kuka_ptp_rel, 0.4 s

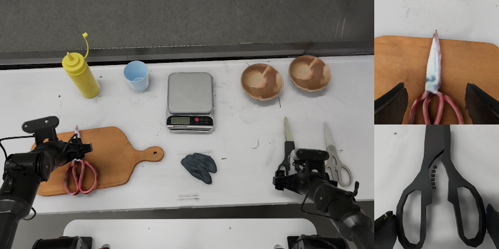R joints -5 64 -10 17 13 -16, 193 -294 22, 43 3 -90, -3 -100 -5, 90. L joints 5 64 -33 1 36 -8, 248 317 117, 47 9 -88, 18 -98 0, 59. Camera -3 -4 863, 39 1 -92, -1 -100 -1

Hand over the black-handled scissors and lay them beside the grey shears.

R: PTP_REL {A1 0.32, A2 -0.04, A3 0.04, A4 -1.97, A5 -0.24, A6 2.70}
R: GRIP(48.9)
L: PTP_REL {A1 0.03, A2 -0.04, A3 0.06, A4 -0.04, A5 -0.02, A6 -0.02}
L: GRIP(60.3)
